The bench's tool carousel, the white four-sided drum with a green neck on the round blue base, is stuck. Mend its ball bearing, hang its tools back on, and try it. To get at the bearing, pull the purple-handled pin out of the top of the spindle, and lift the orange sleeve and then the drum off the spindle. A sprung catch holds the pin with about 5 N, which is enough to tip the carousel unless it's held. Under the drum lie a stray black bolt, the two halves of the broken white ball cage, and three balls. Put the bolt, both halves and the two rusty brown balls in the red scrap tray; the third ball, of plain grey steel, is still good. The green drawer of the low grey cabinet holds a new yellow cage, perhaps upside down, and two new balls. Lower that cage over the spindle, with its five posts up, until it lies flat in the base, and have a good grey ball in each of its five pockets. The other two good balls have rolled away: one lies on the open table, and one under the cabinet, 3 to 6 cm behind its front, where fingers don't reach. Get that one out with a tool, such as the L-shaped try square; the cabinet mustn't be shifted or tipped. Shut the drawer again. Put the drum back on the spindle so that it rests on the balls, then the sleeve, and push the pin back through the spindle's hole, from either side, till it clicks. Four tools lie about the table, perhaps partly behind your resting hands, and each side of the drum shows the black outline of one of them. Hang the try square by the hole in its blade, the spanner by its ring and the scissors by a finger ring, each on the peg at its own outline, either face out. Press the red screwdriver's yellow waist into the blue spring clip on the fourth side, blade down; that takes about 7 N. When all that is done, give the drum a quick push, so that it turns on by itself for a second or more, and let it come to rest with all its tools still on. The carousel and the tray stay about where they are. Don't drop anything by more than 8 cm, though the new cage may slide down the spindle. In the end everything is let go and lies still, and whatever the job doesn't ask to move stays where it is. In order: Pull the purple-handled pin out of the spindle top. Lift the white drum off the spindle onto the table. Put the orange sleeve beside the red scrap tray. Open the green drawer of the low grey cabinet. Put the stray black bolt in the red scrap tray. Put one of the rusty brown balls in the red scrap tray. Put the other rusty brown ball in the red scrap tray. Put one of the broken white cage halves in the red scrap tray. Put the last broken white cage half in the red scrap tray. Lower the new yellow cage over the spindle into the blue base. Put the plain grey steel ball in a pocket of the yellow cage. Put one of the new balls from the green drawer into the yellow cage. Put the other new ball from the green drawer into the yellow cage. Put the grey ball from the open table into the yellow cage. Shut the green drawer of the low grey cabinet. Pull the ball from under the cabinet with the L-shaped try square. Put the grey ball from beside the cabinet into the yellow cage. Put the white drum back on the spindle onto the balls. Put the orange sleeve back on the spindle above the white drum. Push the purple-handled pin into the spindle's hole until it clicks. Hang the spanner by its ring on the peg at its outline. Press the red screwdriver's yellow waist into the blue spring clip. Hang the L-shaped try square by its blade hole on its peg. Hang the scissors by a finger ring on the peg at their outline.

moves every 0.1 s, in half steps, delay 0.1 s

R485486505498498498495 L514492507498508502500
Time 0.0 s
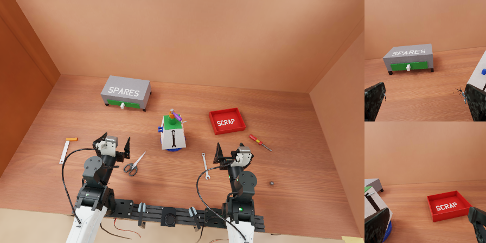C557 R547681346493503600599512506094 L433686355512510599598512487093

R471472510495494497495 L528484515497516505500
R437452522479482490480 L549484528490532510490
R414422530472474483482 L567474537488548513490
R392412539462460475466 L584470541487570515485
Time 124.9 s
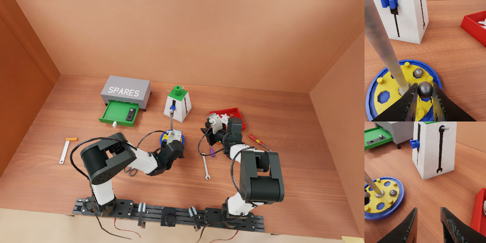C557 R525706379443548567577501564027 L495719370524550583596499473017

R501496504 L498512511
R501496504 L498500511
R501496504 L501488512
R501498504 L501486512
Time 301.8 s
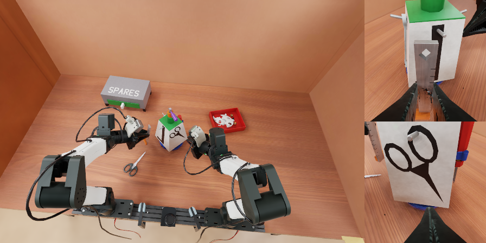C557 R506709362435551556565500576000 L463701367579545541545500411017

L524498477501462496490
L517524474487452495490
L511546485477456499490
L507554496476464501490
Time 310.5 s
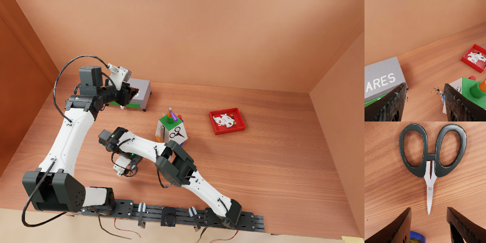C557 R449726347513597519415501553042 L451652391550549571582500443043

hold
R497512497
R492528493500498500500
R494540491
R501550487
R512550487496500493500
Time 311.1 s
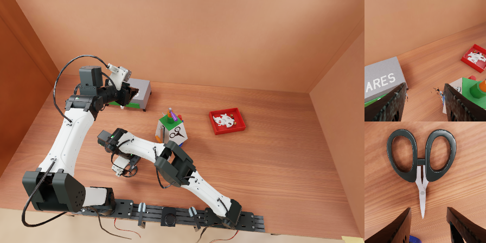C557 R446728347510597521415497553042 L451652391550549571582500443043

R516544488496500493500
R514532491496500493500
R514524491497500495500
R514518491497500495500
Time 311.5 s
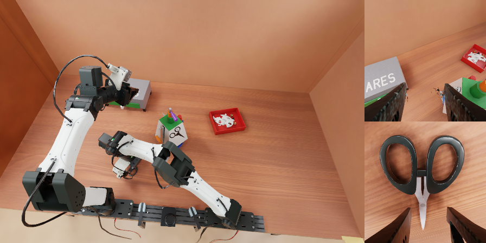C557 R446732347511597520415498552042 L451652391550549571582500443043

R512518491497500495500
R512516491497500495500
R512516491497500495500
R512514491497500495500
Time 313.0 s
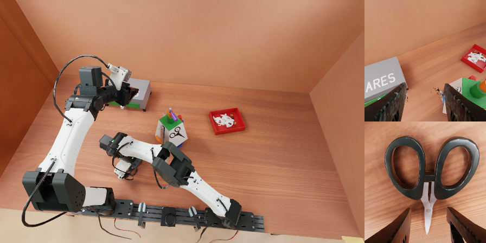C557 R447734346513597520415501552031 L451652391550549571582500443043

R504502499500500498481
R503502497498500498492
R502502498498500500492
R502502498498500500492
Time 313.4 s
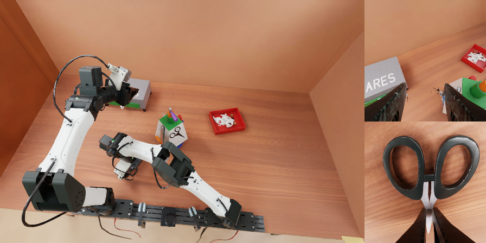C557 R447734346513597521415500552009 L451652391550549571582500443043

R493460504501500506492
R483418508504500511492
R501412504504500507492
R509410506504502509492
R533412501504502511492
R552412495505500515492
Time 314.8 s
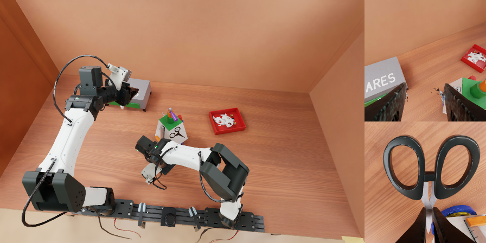C557 R481719337495596527431477569009 L451652391550549571582500443043

R551450510509578582492
R550452514510576584492
R549452520508574586492
R550452524509570588492
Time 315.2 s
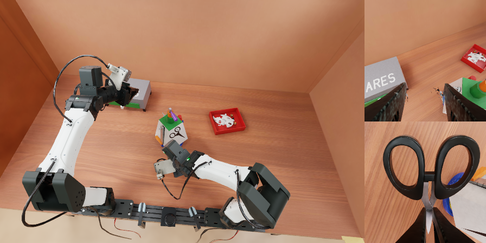C557 R491715339470585543476450583009 L451652391550549571582500443043

R550452532509566590492
R550454534509562590492
R554456542509554590492
R557458547511548590492
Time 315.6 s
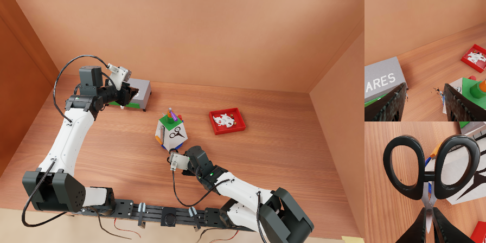C557 R501711345454561564530443576009 L451652391550549571582500443043

R541466549507536572492
R524478546500522557492
R495484544497510535492
R476486540496504521492
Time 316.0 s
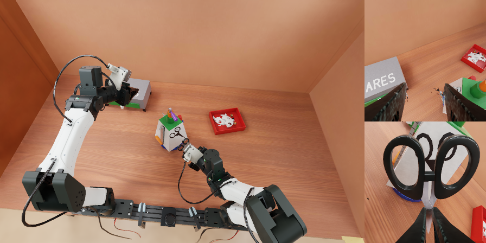C557 R508708353452540578563454563009 L451652391550549571582500443043

R474474532501502516492
R478452533509502514492
R485446528511502514492
R487448525511502514492
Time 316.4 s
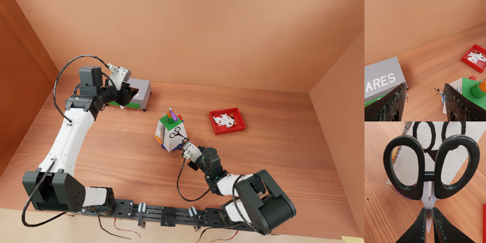C557 R507712355452543576565459564009 L451652391550549571582500443043

R487448523513502512492
R487448523513500512492
R490456521510500510492
R492468512508500507492
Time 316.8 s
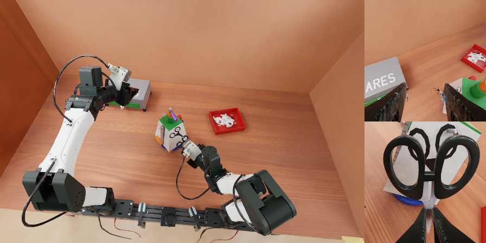C557 R506709357451540577566460563009 L451652391550549571582500443043

R497482507505500505492
R498492502
hold
hold
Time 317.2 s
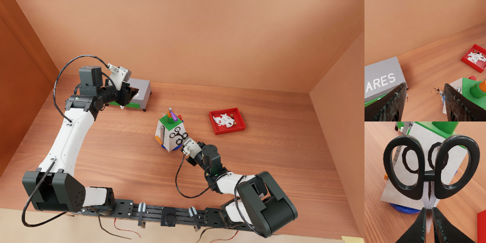C557 R505705358450536579568460562009 L451652391550549571582500443043

hold
R491506508
R481510516500502498492
R474516522497504497492
R473518526497506497492
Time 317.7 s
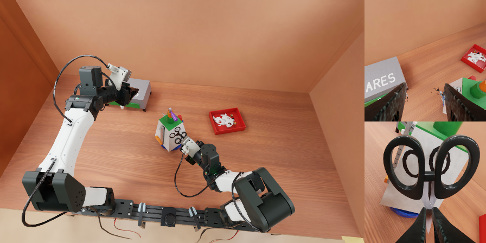C557 R503706359448535578567460562009 L451652391550549571582500443043

R478516531497508497492
R480518533497508497492
R485522528500506498492
R489526523500506498492
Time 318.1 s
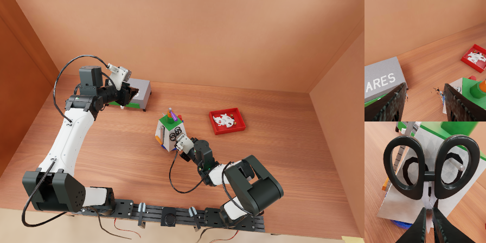C557 R497707365449535579568460562009 L451652391550549571582500443043

R496526511497504497492
R501518504497504497492
R502508502
R502508502
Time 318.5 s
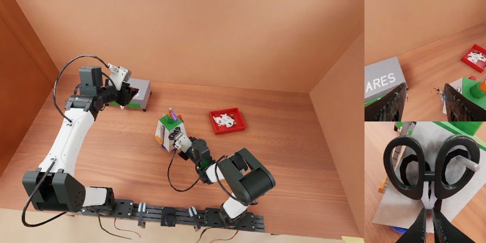C557 R497709366450536579568460562009 L451652391550549571582500443043

R502508502
R502508502
R502508502
R500506502
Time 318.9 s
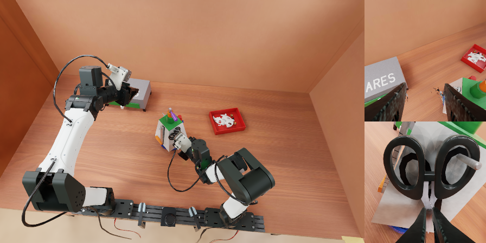C557 R497710366450536579568460561009 L451652391550549571582500443043

R500504500
hold
hold
hold
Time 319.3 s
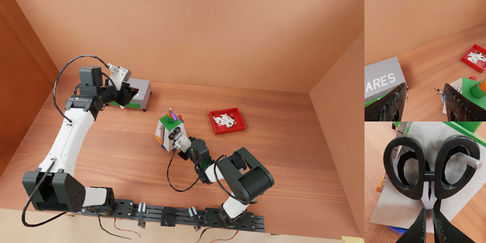C557 R497710366451536579568459561009 L451652391550549571582500443043

R500502498498500498538 L495514466502500498500
R502502500498500498538 L490526435501500496500
R514502481498500498525 L481542390506498491500
R529498463 L474544370512498487500
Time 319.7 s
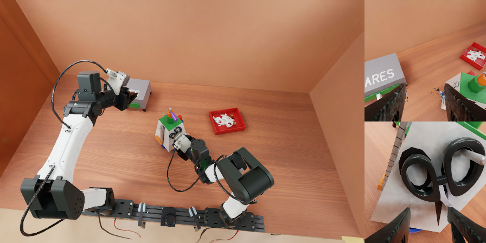C557 R497710366451537579568459561045 L449656383550547573583500444044

R545494443 L470550361514496487500
R557496431 L473552365516496486500
R533498436493506504490 L478548378516498488500
R508504443488512511490 L481544390512500489500
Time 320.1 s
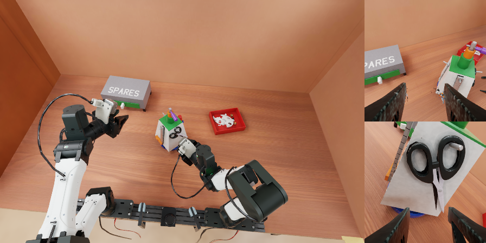C557 R503708357452537579569460560041 L442661359547535581586501450044

R456516458479530527466 L491534418507504492500
R424526471471550539471 L500526441505508497500
R417532487472562549480 L509518467506512499500
R426518506481574555494 L511516483504512499500
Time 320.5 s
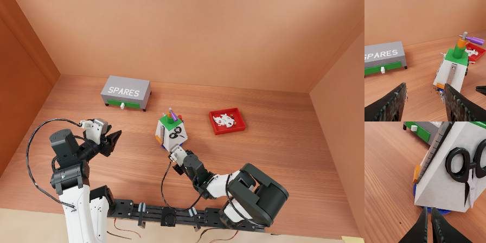C557 R489711349452541578576474560003 L438663349545532583588499452044

R457514511490564547500 L512518491502510500500
R476506513496552538500 L509520494500506500500
R501498514501536522500 L505520495
R508496510501522512500 L505520495
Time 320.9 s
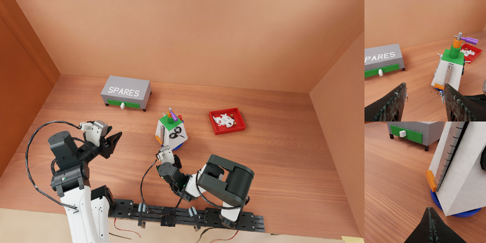C557 R478714349465538586592495540000 L439663348548530582586500450044

R514496507501514506500 L503514497
R509498504501508504500 L502508498
R507500503
R505500503
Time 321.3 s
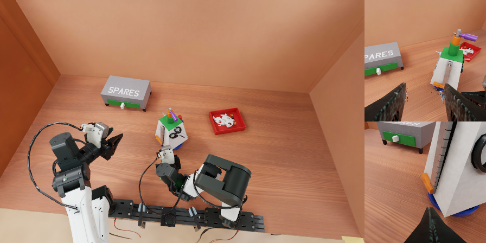C557 R479714350469537588594499533000 L440665348549530582586500449044

R504500501
hold
hold
hold
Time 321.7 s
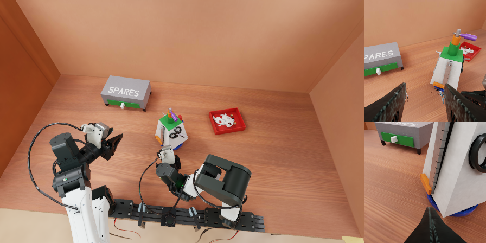C557 R479714350470536588595499532000 L440665347549530582586500448044

hold
R496502517500498498500
R491504535500496498500
R486502542500494498500
R484500540500492498500
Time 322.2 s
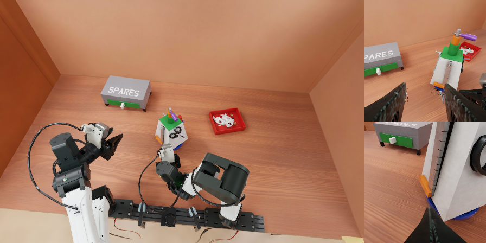C557 R479714353471536589595500531000 L440665347549530582586500448044

R485500524499490496500
R488502511499492496500
R522502510499492496500
R556504513499494496500
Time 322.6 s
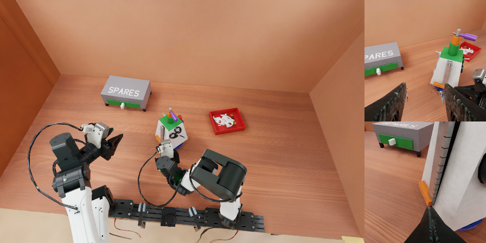C557 R477714357469536588594500533000 L440665347549530582586500448044

R606508527499494494500
R632502535499492494500
R669498554501494494500
R690498566501494494500
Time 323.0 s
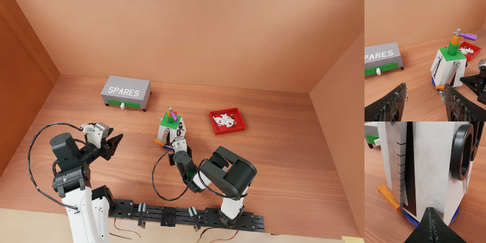C557 R496714363472536589595502530000 L440665347549530582586500448044

R652500549499482494500
R604498535499472496500
R546494515502468498500
R516492507503470497500
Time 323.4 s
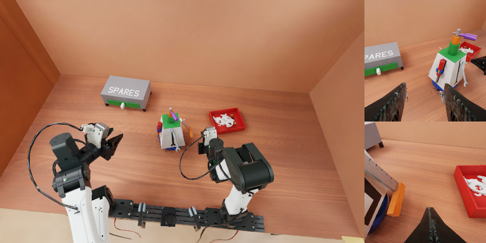C557 R527715375479538590598501522000 L440665347549530582586500448044

R492492502504474499500
R487494499502480498500
R487498497502486498500
R491498498502490498500
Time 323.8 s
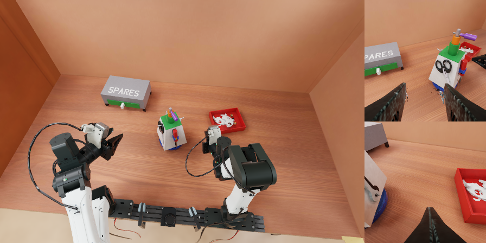C557 R529714376472537589595501530000 L440665347549530582586500448044

R494496499502492498500
R496496499502492498500
R498496500
hold
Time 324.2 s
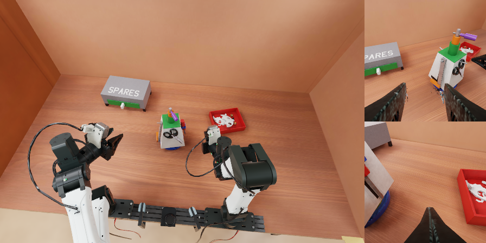C557 R528714375469537588594500533000 L440665347549530582586500448044

hold
hold
R511486502502502502540 L500500500500500500517
R522474506502502502540 L500500500498500500517
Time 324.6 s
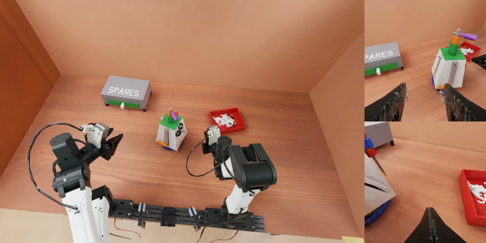C557 R528715375468538587594500534017 L440665347549530582586500448053

R525468503502500502540 L500500500500500500507
R522468499504498501521
R510478498504498501512
R502488498
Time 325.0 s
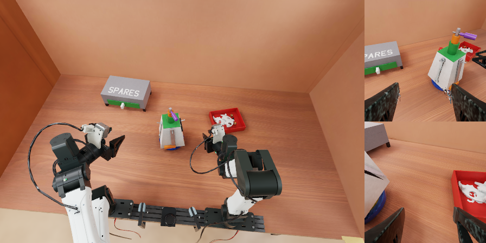C557 R532711375469537587594500533059 L440666347549531581586499448060

R498494498
R500496498
R500496498
R500496498
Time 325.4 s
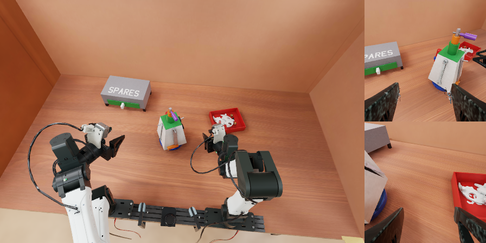C557 R532711375468537587594500534060 L440665347549531582586500448060

hold
hold
hold
hold
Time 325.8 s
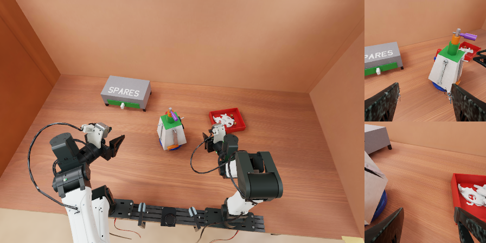C557 R532710375468536588594500534060 L440665347549530582586500448060

hold
hold
hold
hold
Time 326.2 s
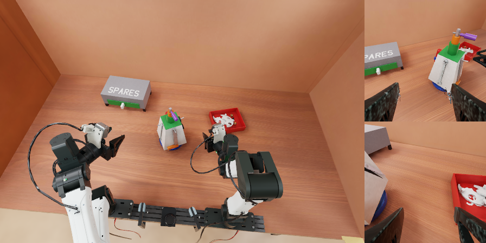C557 R532710375468536588594500534060 L440665347549530582586500448060

hold
hold
hold
hold
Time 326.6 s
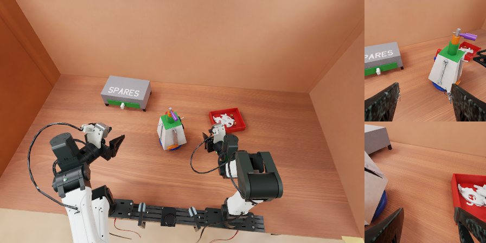C557 R532710375468536588594500534060 L440665347549530582586500448060

hold
hold
hold
hold
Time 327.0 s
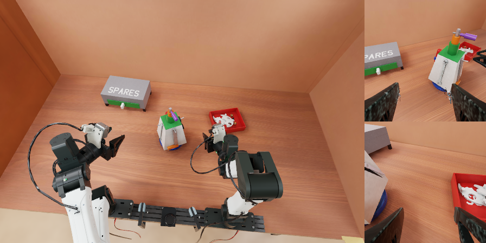C557 R532710375468536588594500534060 L440665347549530582586500448060

done
